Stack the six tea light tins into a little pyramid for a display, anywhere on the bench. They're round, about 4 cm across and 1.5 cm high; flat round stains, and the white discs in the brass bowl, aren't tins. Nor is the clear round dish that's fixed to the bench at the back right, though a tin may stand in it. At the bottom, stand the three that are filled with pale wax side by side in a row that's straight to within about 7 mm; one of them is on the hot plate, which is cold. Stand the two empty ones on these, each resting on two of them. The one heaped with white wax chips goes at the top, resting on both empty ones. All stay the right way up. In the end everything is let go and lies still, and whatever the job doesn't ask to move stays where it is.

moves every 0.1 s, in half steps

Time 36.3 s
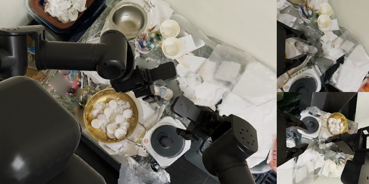C578 R533809295469593517549500587056e555708210 L511825324534594508522500402056e416740326

L489422496
L487436495
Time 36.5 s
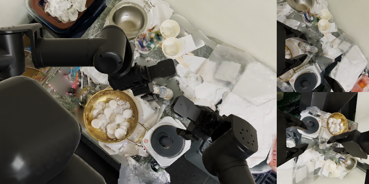C578 R533809295469593517549500587056e555708210 L510817324534594508522500402056e414740327

L487456495
L491482497e487496512
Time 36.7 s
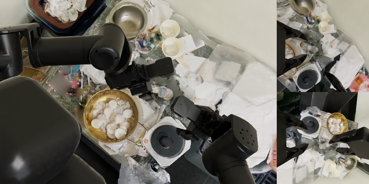C578 R533809295469593517549500587056e555708210 L509813323535593508522500402056e413740327

L498496499e493494512
L499500504
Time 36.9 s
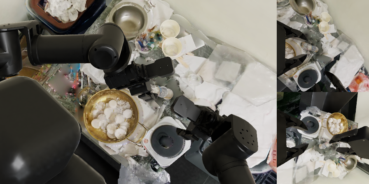C578 R533809295469593517549500587056e555708210 L508813323535593508522500402056e413740328

hold
hold
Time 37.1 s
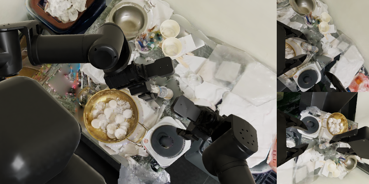C578 R533809295469593517549500587056e555708210 L508813324535593508522500402056e413740328

hold
hold
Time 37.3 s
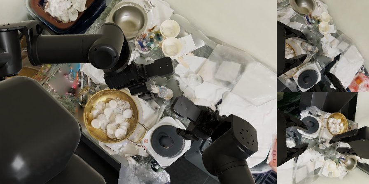C578 R533809295469593517549500587056e555708210 L508813324535593508522500402056e413740328

hold
hold
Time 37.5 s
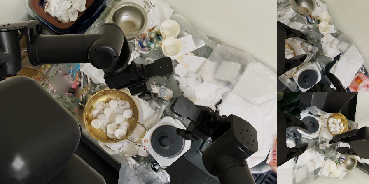C578 R533809295469593517549500587056e555708210 L508813324535593508522500402056e413740328

hold
hold
